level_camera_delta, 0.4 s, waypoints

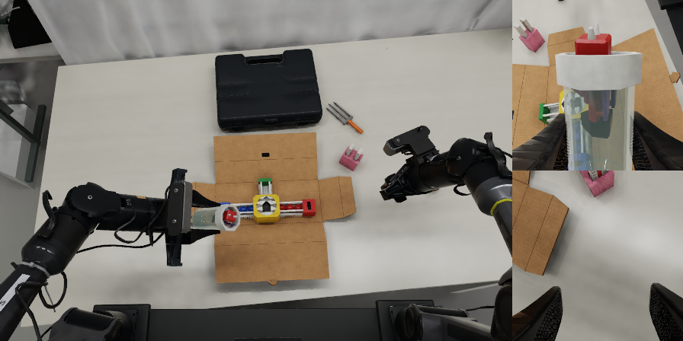R 289 735 285, -17 96 21, 89 6 45, 62. L -92 657 186, 77 63 12, -1 20 -98, 40. Camera 868, -2 92 39, 100 2 0

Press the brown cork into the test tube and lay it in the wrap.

R622555547473531483501 L500500500500500500460
